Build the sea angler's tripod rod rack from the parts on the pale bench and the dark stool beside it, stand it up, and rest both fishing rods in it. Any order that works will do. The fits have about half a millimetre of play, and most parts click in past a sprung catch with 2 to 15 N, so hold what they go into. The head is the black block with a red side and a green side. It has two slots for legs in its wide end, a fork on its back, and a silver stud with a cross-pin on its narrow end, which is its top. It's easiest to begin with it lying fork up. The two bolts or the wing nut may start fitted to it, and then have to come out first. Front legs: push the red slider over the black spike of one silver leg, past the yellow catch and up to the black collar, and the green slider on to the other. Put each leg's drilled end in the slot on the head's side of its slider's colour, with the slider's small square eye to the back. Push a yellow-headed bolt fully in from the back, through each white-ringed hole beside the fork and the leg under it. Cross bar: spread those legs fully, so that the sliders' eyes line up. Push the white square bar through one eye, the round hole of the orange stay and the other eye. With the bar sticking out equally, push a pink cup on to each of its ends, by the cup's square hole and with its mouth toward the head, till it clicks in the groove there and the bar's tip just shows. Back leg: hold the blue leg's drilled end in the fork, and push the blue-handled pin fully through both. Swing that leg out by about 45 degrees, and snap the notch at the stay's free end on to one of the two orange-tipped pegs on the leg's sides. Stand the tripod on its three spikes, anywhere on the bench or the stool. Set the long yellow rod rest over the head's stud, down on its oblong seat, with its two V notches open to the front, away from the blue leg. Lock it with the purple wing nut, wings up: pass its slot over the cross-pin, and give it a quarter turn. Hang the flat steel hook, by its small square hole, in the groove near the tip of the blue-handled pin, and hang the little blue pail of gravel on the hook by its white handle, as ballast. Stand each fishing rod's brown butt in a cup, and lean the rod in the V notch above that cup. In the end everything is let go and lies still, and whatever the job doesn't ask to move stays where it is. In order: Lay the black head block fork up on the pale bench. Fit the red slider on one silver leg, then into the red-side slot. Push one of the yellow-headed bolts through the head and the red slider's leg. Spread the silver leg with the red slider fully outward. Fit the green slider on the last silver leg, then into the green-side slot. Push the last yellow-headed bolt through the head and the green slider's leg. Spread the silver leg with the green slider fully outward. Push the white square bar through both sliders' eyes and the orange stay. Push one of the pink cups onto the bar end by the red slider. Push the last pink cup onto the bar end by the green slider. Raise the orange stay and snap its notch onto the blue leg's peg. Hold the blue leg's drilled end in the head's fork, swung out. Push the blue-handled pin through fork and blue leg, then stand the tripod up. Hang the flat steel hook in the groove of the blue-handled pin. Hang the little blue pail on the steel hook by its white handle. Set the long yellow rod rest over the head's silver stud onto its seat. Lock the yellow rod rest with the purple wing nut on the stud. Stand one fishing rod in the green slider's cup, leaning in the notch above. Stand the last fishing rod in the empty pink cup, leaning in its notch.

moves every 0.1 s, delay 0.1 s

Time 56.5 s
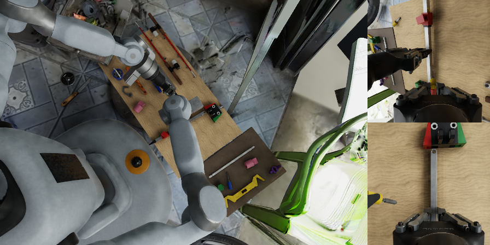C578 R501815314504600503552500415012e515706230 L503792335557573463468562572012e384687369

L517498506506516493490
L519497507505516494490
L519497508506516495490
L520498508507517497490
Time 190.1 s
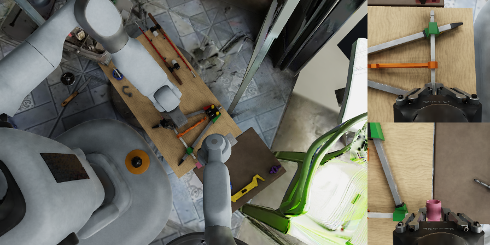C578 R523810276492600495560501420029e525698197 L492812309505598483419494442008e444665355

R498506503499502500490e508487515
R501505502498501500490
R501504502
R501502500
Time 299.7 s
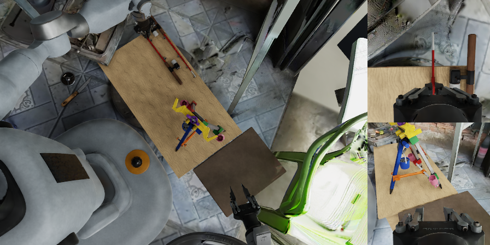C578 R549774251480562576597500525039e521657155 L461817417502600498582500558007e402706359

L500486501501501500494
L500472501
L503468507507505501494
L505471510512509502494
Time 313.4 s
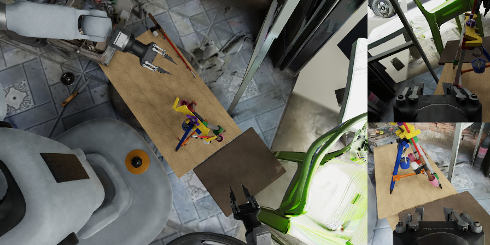C578 R549774251480562576597500525039e521657155 L494758357578556472448535422039e352680364

L497509523504500505500
L493516527505501508500
L494516533506501509500
L497509523504500506500
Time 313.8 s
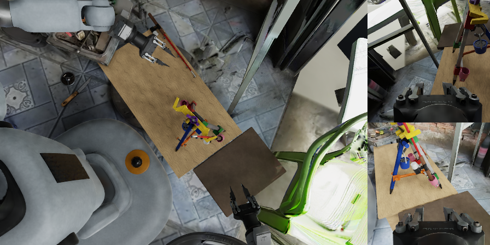C578 R549774251480562576597500525039e521657155 L492763367572565475443534426039e355682364

L497509522504500505500
L494515527505502508500
L493517534506501509500
L497509524504500505500
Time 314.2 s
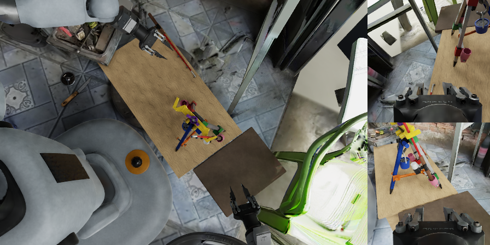C578 R549774251480562576597500525039e521657155 L489769377564574479438534429039e359683366

L496511521504500506500
L494517525505501508500
L494518531506501509500
L496512522504500506500
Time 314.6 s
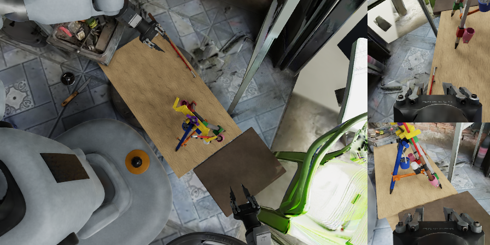C578 R549774251480562576597500525039e521657155 L487776387555582483433531433039e364685367

L498512520504500505500e512509500
L494519524506501508500e517511500
L494523527506500509500
L497514519503500506500
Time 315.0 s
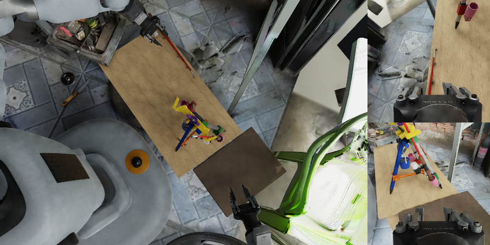C578 R549774251480562576597500525039e521657155 L484783396546588490429530436039e371688367

L497514519504500506500
L494519525506501508500
L494523526506501510500
L496515518504500506500
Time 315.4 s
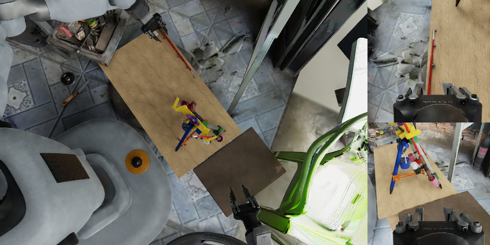C578 R549774251480562576597500525039e521657155 L482791405536593496425526439039e378691368

L497514518504500506500
L493520525506500509500
L495522525506500509500
L496515518504500506500
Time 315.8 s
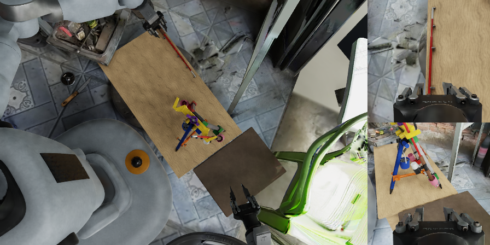C578 R549774251480562576597500525039e521657155 L480798413526597502422522441039e387692367

L496512516503500505500
L496512515504500505500
L497511513503500505500
L497509511502500504500
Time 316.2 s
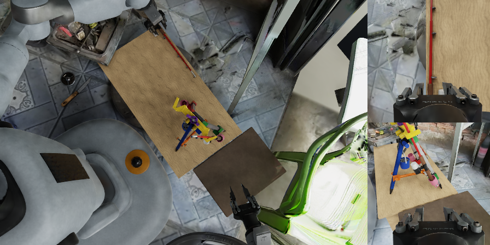C578 R549774251480562576597500525039e521657155 L479804419519598507420519443039e394694367

L498506510502499503500
L498505508502499503500
L499504507
L499504506502500502500
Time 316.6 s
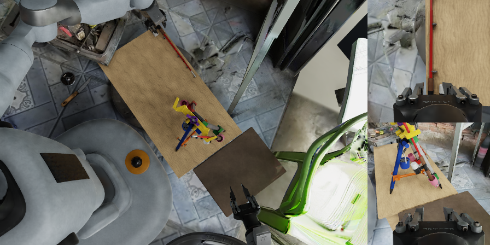C578 R549774251480562576597500525039e521657155 L478806422515598509420518443039e399695366

L498504507502500502500
L501504505501500502500
L501502505
L500500503
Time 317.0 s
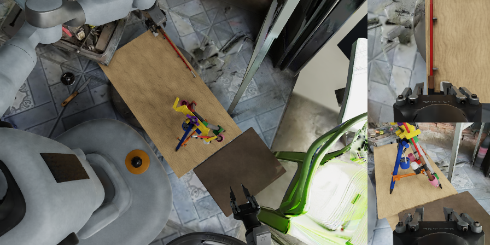C578 R549774251480562576597500525039e521657155 L477808424513599511419517443039e402695365

L499499501
hold
hold
hold
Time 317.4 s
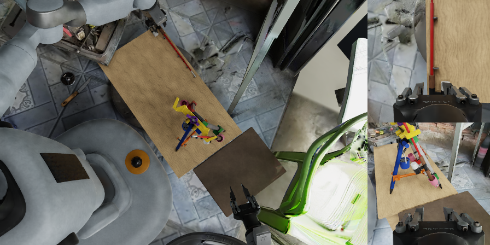C578 R549774251480562576597500525039e521657155 L477808424512599511419516443039e403696365

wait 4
L502506502501501500493
L503511502501501500493
L503513500500500500495
L501509500
L499508501
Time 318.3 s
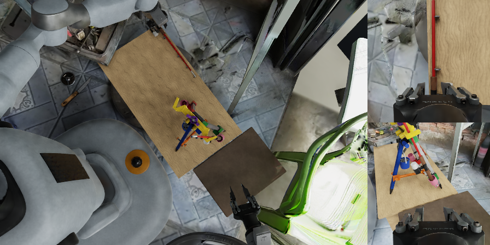C578 R549774251480562576597500525039e521657155 L478811425513599511419517444033e406697363

L500509501
L501510500
L500510500
L499509500
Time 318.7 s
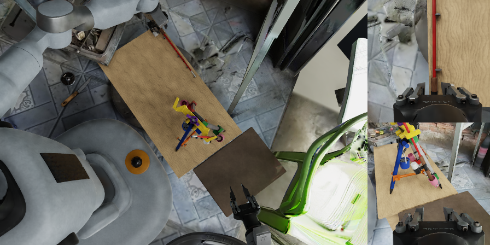C578 R549774251480562576597500525039e521657155 L479814425513598511419517444033e409698362

L499506499
L499503499
L500502499
L500502499
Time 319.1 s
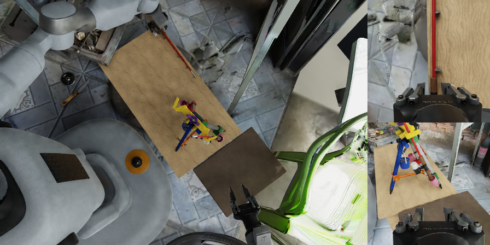C578 R549774251480562576597500525039e521657155 L479815425513599512419517444033e410698362

L500502499500500500467
L500503499500501500467
L500503499500501500479
L500502499500500500486
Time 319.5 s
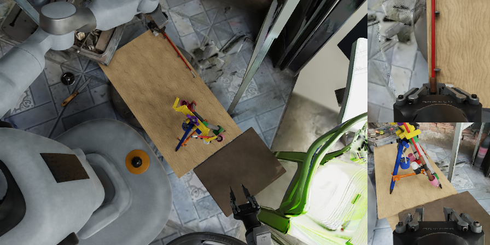C578 R549774251480562576597500525039e521657155 L479815425513599511419517444014e410699362

L500502498500500500486
L500502498500500500486
L500503498
L499503499
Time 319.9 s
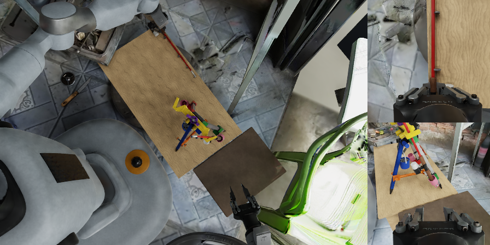C578 R549774251480562576597500525039e521657155 L479815425513599511419517444014e409698362

L499502499
L499502499
L500503499
L499503499
L500489498
L500476496499500499490
L507470480494502495490
L513472465489503492490
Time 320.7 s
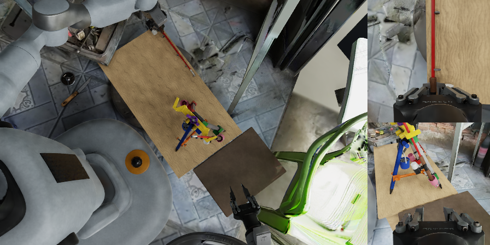C578 R549774251480562576597500525039e521657155 L478808423515599508419517443014e403696364

L513479460488503492490
L510484463488503492490
L508486468490502493490
L507486470490502494490
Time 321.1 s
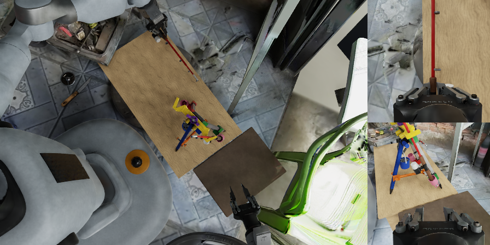C578 R549774251480562576597500525039e521657155 L483800408526596491419516443014e394694367

L509486466489502493490
L508486469490502493490
L506487469490502494490
L507486468490502493490
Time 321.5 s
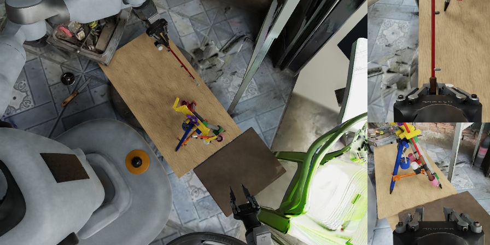C578 R549774251480562576597500525039e521657155 L486794395534591476419515443014e388694367

L507486469490502493490
L506486469490502494490e491508496
L508485467489502494490e492509495
L509486468490502493490
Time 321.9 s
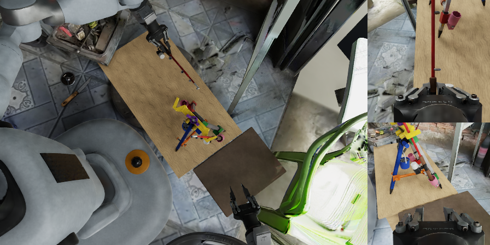C578 R549774251480562576597500525039e521657155 L489787382541583461419514443014e384696366

L507486470490502493490
L506485468489502493490
L506486470490502494490
L506487469490502494490
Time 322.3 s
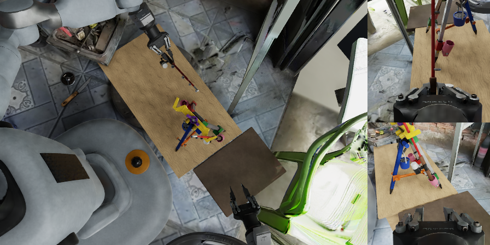C578 R549774251480562576597500525039e521657155 L492781369547572449419513443014e382699364

L507486468490502493490
L506487469490502494490
L507486469490502494490
L508485467489502493490
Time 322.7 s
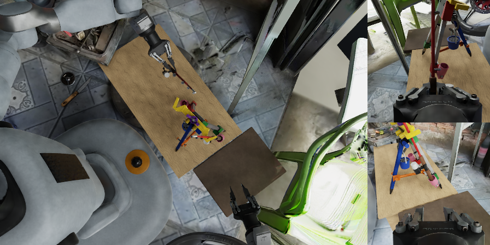C578 R549774251480562576597500525039e521657155 L495775357552559438419513443014e380701363

L507486467489502493490
L507487468490502494490
L507485467490502493490
L507485468490502493490
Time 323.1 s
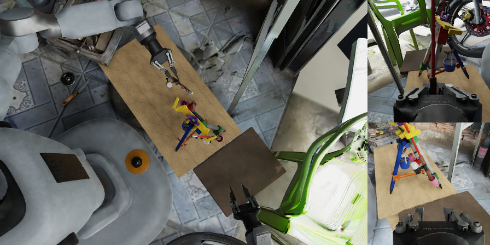C578 R549774251480562576597500525039e521657155 L498768344555543429418512444014e380705360

L506488471490502495490
L506489475491502495490
L505490479493501495490e502503498
L504493483495501497490e501500500
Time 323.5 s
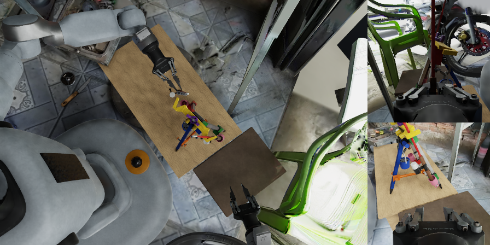C578 R549774251480562576597500525039e521657155 L501763333557529423418512444014e380708358

L502496486496501498490
L503495491497501498490
L502499492497501498490
L502500492497500498490
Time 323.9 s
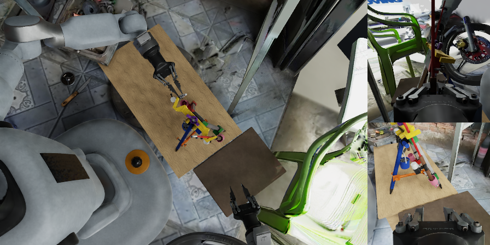C578 R549774251480562576597500525039e521657155 L501761329556525421417511445014e381709358

L502501492497500499490
L502501492497500498490
L503500492497500498490
L502502493e503500500
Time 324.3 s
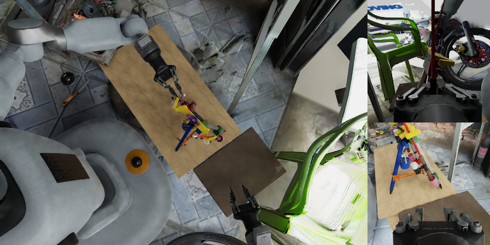C578 R549774251480562576597500525039e521657155 L502762326556521420417511445014e382710357

L501500496e502498502
hold
L501499501
L502499501
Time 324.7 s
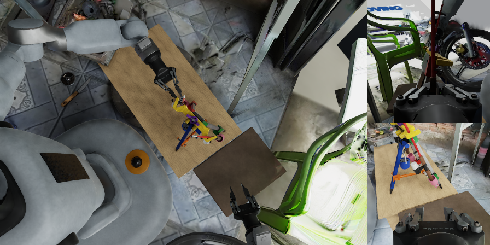C578 R549774251480562576597500525039e521657155 L502762325556520420417511445014e382710357

L502499501
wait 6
L501501501499502500490
L501503501498504500490
L503504503499504500490
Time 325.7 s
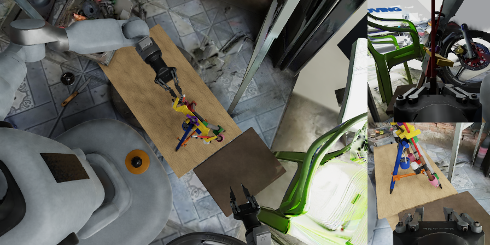C578 R549774251480562576597500525039e521657155 L502762325554518418416510447014e385711356

L503505504499504501490
L502502503
L501502502
L499501501
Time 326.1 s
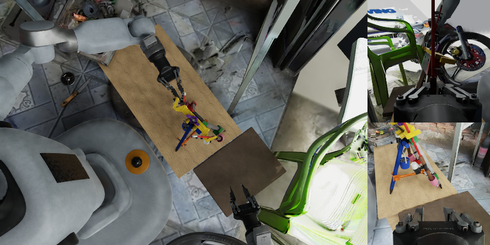C578 R549774251480562576597500525039e521657155 L503763326551518416414509450014e390712356

hold
L499503500501501500490
L499506501501501499490
L500507501
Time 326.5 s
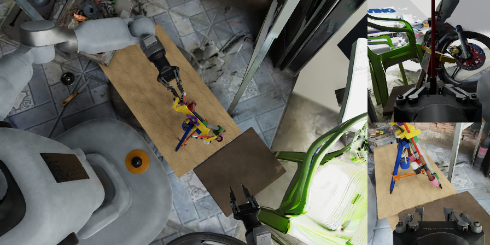C578 R549774251480562576597500525039e521657155 L503764326550518415413510451014e391711356

L500507501501500499490e505496503
L499508501501501498490e505496503
L498508501
L499508501501500499490
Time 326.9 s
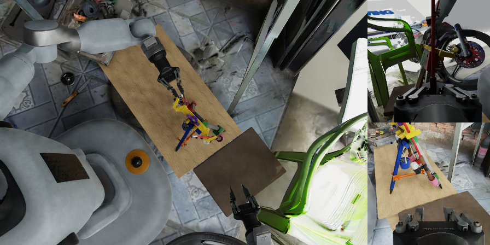C578 R549774251480562576597500525039e521657155 L503767326550518415413513452014e393711356

L499507501502500498490
L499507501
L499507499501501499490
L498508498502501497490
